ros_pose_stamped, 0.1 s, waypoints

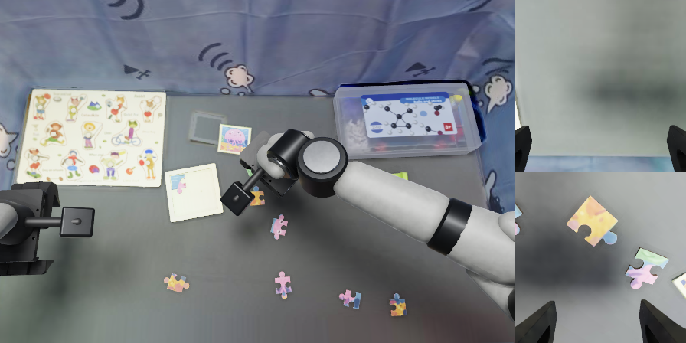R 424 -36 68, 2 1 -100, 67 74 2, 53. L 302 331 138, 0 0 -100, -100 -4 0, 89. Camera 230 -6 743, 29 -1 -96, 1 -100 1
right_pose: {position: {x: 0.4244, y: -0.0363, z: 0.0683}, orientation: {x: 0.358, y: 0.934, z: 0.008, w: 0.006}}
right_gripper: {position: 0.0528}
left_pose: {position: {x: 0.3020, y: 0.3313, z: 0.1379}, orientation: {x: -0.721, y: 0.693, z: 0.000, w: 0.001}}
left_gripper: {position: 0.0893}

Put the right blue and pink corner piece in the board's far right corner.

right_pose: {position: {x: 0.4204, y: -0.0688, z: 0.0674}, orientation: {x: 0.421, y: 0.907, z: 0.005, w: 0.005}}
right_gripper: {position: 0.0525}
left_pose: {position: {x: 0.3025, y: 0.3308, z: 0.1386}, orientation: {x: -0.721, y: 0.693, z: 0.003, w: 0.000}}
